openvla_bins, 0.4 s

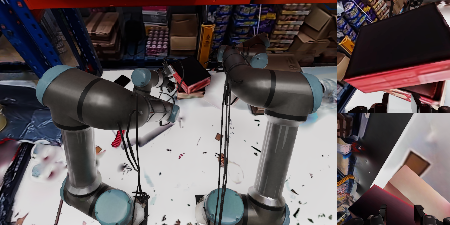R 223 -261 1161, -77 28 58, 40 91 9, 42. L 19 -168 1100, 44 -8 90, 46 88 -14, 35. Camera 950, -1 -54 -84

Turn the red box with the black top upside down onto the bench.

123 132 129 128 128 128 0 133 127 132 128 128 128 0
